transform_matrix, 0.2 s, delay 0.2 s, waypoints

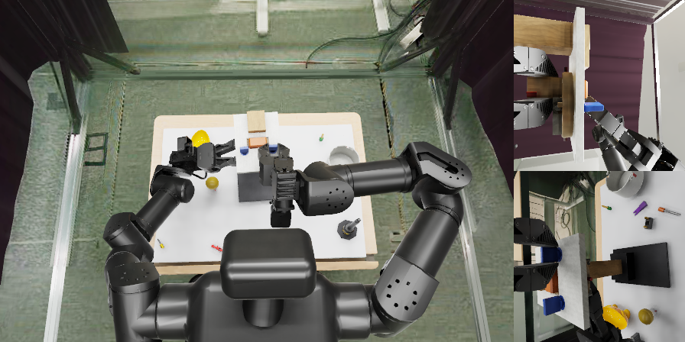R 412 -44 358, 69 -1 -73, 2 100 0, 24. L 443 5 288, 4 -94 34, -100 -4 1, 29. Camera 3 16 1334, 34 -1 -94, -2 -100 1
right matrix: -0.725 0.022 0.689 0.412 0.019 1.000 -0.012 -0.044 -0.689 0.005 -0.725 0.358; gripper: 0.024
left matrix: -0.008 -0.999 0.044 0.443 0.339 -0.044 -0.940 0.005 0.941 0.007 0.339 0.288; gripper: 0.029

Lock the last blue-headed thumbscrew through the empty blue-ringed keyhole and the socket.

right matrix: -0.727 0.019 0.687 0.406 0.017 1.000 -0.010 -0.047 -0.687 0.004 -0.727 0.369; gripper: 0.032
left matrix: -0.019 -0.999 0.042 0.444 0.338 -0.046 -0.940 0.013 0.941 -0.004 0.338 0.285; gripper: 0.042
